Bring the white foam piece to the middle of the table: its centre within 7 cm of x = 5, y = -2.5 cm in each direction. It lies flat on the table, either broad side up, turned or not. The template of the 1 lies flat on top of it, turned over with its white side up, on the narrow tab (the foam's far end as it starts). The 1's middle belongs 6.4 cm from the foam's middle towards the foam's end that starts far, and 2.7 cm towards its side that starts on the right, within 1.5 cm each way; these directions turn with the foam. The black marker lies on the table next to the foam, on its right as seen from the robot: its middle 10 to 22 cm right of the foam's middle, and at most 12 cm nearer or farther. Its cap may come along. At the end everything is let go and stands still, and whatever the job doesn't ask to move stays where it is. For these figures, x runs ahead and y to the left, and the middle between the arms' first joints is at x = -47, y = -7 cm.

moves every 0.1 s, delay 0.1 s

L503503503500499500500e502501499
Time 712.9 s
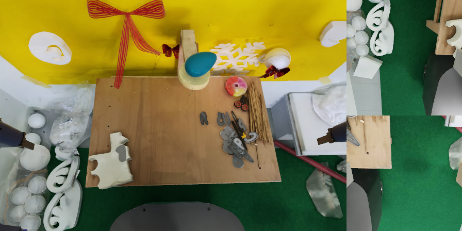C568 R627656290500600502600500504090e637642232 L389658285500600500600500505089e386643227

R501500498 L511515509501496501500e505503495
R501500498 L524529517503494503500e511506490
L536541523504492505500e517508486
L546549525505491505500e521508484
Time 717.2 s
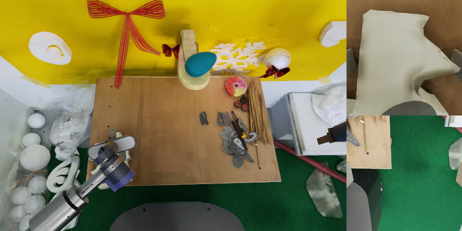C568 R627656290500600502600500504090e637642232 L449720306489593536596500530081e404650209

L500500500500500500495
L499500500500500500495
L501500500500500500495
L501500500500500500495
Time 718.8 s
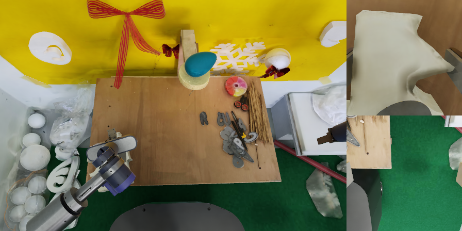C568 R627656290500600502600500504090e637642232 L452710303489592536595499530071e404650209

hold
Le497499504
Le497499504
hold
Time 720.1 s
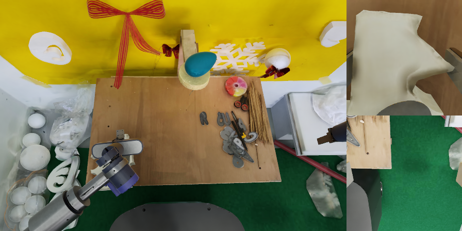C568 R627656290500600502600500504090e637642232 L461712302497594533600502504071e405649212

L532505497496524500500e505496513
L533504496497525500500e504496514
L534504495497526499500e505495514
L535504495497528499500e506495514
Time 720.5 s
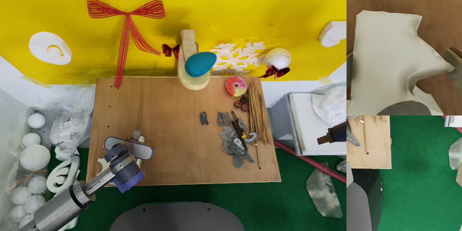C568 R627656290500600502600500504090e637642232 L475715300509596527594501466071e407647217

L535503494498528499500e506495514
L534501493499528498500e505494514
L533501493500527497500e504494514
L531500494500526497500e505494514
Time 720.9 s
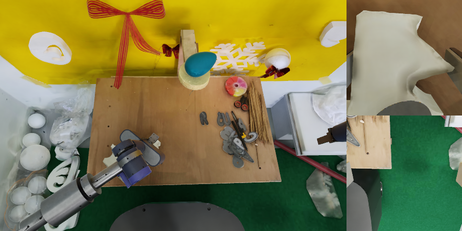C568 R627656290500600502600500504090e637642232 L490716297521596519571498430071e409645223

L529499494501525498500e506494514
L527498494502524497500e505494513
L525498494502522497500e504494511
L521498495501519497500e505494511
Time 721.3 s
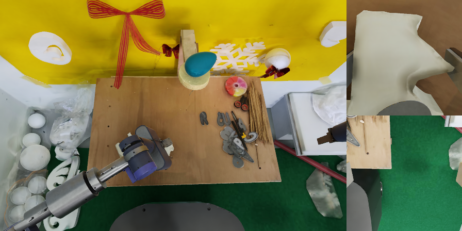C568 R627656290500600502600500504090e637642232 L501715294530595512542498409071e411643228

L519498495502517497500e504495510
L516498496502514497500e503496508
L512498497501512498500e503496507
L509498499501508499500e503497506
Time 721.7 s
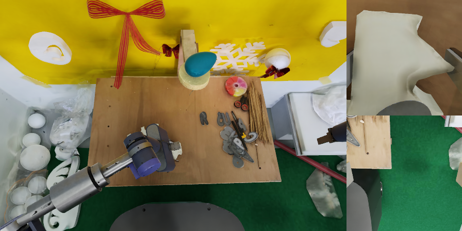C568 R627656290500600502600500504090e637642232 L508715292536593507520500402071e412641231

L505498500501504499500e501498503
L502499499e500500501
hold
hold
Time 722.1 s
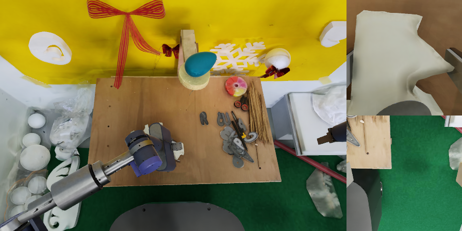C568 R627656290500600502600500504090e637642232 L509714292537593507517500401071e412641232

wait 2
L500504500
L500508500
L500511500
L500512500
L500508500
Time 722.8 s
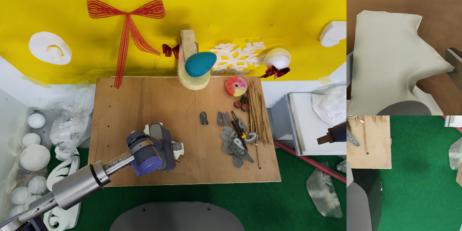C568 R627656290500600502600500504090e637642232 L509718293537593507517501401071e413641232

L500505500
L500503500500500500514
L500501500500500500512
hold
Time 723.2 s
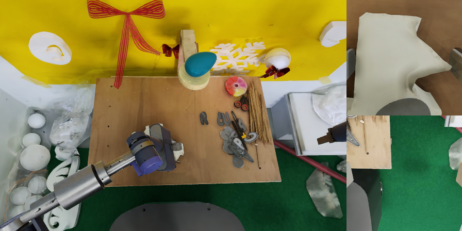C568 R627656290500600502600500504090e637642232 L509719293537593507517501401084e413641232

hold
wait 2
L500493500
L500487499
L494478499499499504500e496495510
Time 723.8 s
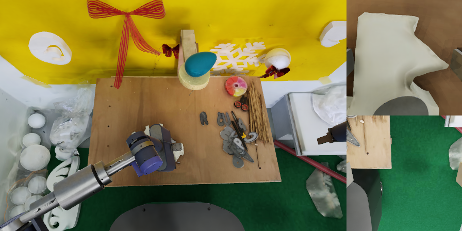C568 R627656290500600502600500504090e637642232 L510717292537593507516500401083e413640233

L488472498498497508500e499492514
L482475498498495512500
L477481496497493515500
L476483496496493516500
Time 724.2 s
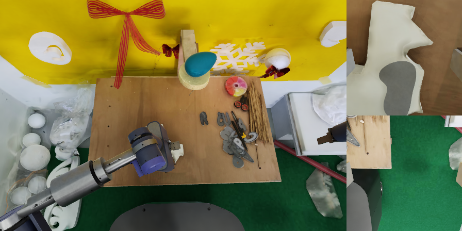C568 R627656290500600502600500504090e637642232 L501708290520598504525499403083e414638237

L476483497496493516500
L482486497497494513500
L487489498498496509500
L494495499499498504500e502494508
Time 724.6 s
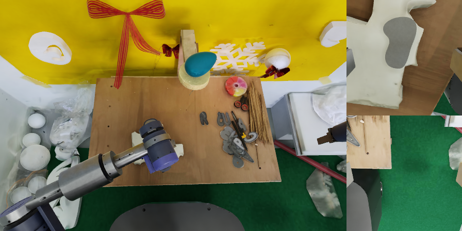C568 R627656290500600502600500504090e637642232 L493702289501600500533499406083e419634241

Le498496506
hold
hold
hold
